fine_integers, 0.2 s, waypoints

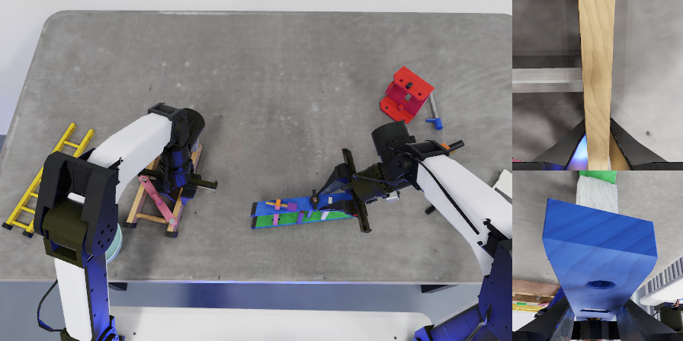R 281 -113 99, -9 71 -70, -99 -14 -1, 26. L 307 191 15, -27 5 -96, -20 -98 1, 12. Camera 13 15 839, 41 1 -91, 2 -100 0
28052,-11300,9943,-18888,16421,7818,2568,30740,19092,1503,-30745,3156,4268,1185

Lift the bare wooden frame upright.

28051,-11299,9944,-18885,16419,7824,0,30083,18036,4818,-30826,3126,3768,0
